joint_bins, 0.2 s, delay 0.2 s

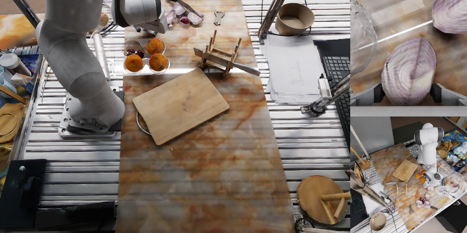R joints 35 30 26 -143 -49 165 81, 405 -140 28, 0 3 -100, -34 -94 -3, 70. Camera -375 -280 827, 40 1 -92, 0 -100 -1

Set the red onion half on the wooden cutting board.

106 112 150 118 149 123 109 213
